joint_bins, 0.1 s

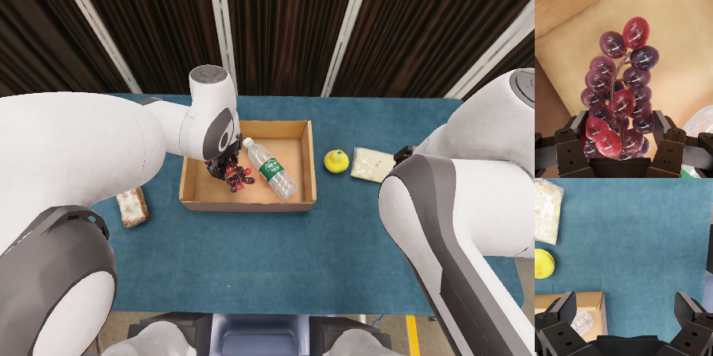R joints 0 -41 -1 -153 -1 112 45, 330 -255 319, 0 0 -100, -100 0 0, 85. L joints -10 15 -6 -130 -2 137 -124, 476 106 99, -16 -2 -99, 89 -43 -14, 54. Camera 157 -6 855, 36 0 -93, 4 -100 1

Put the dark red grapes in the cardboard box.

128 128 128 128 128 128 128 255 128 134 128 128 128 134 126 132
